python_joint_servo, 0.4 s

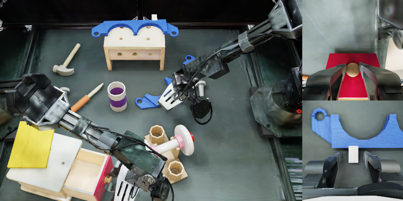R joints -2 11 35 -18 33 -121, 47 -97 20, 18 19 -96, 71 -70 -1, 41. L joints -28 55 -46 -7 112 -14, -239 82 57, 15 51 -85, -96 28 0, 24. Camera -500 -11 857, 55 -3 -84, -2 -100 2
right.servo_j([-0.034, 0.188, 0.609, -0.314, 0.575, -2.119])
right.gripper.move(0.041)
left.servo_j([-0.495, 0.952, -0.795, -0.129, 1.955, -0.249])
left.gripper.move(0.024)

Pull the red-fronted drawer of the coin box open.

right.gripper.move(0.042)
left.servo_j([-0.484, 0.972, -0.831, -0.133, 1.966, -0.248])
left.gripper.move(0.012)
